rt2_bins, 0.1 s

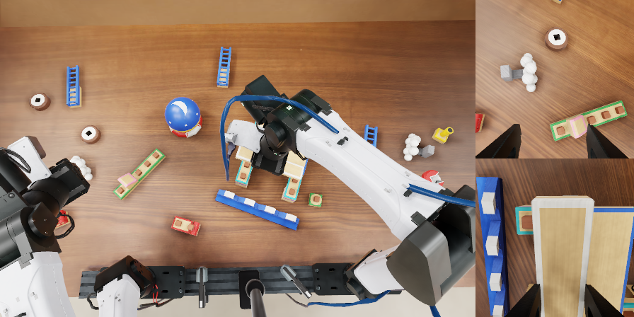R 266 -38 135, 4 13 -99, 95 -32 0, 31. L 216 364 209, 58 22 -79, 50 -86 13, 43. Camera 61 29 780, 30 -1 -95, -2 -100 0

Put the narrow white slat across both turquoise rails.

0 127 127 126 124 129 128 255 126 129 127 131 130 128 135
